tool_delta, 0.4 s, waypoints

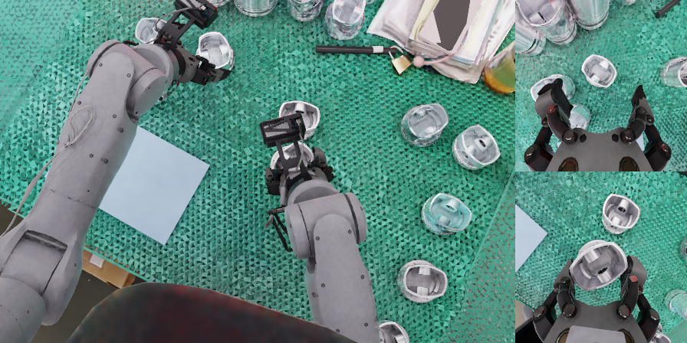R 63 981 197, -13 85 52, 97 0 25, 85. L -103 984 410, 37 79 48, 79 0 -61, 108. Camera 1075, 0 98 19, 100 0 0

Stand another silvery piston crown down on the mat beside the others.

R509497501500501501460 L500500500500500500499
